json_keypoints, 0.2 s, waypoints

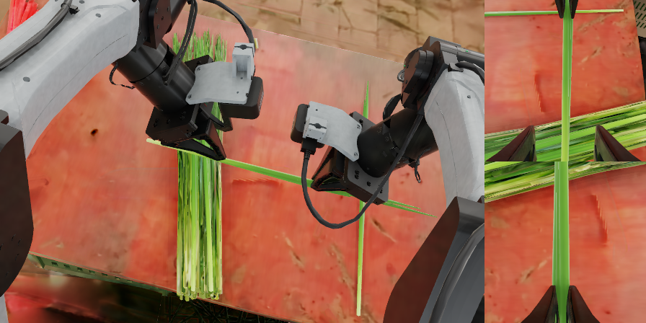R 348 -127 133, -4 44 -89, 100 -1 -5, 9. L 352 14 174, -1 -64 -77, -100 0 2, 42. Camera 4 -9 718, 51 -2 -86, 19 -97 13
{"right": {"points": [352.5, -180.2, 240.3, 333.2, -126.7, 133.6, 362.7, -127.0, 132.2]}, "left": {"points": [354.2, 90.6, 266.3, 321.4, 14.1, 174.4, 383.4, 14.3, 173.0]}}

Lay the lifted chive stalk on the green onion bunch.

{"right": {"points": [350.7, -178.8, 248.9, 335.6, -123.8, 142.4, 363.5, -124.0, 142.1]}, "left": {"points": [354.3, 90.6, 266.1, 321.4, 14.1, 174.2, 383.4, 14.3, 172.8]}}
